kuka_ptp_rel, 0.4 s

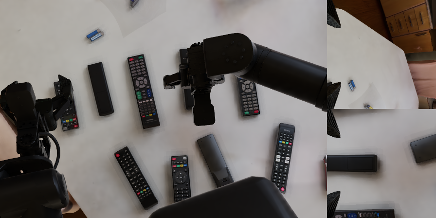R joints -43 -29 70 -78 56 -30 67, 396 -111 61, 6 0 -100, 18 98 1, 92. L joints 10 11 2 -126 5 56 -4, 490 248 213, 81 -7 -58, -12 -99 -5, 95. Camera 166 35 1224, 16 -5 -99, -28 -96 0

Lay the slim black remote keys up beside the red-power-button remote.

R: PTP_REL {A1 -0.34, A2 4.57, A3 2.28, A4 10.62, A5 4.02, A6 -0.91, A7 -7.24}
R: GRIP(54.4)
L: PTP_REL {A1 0.06, A2 2.96, A3 -0.68, A4 0.19, A5 5.07, A6 -0.48, A7 3.88}
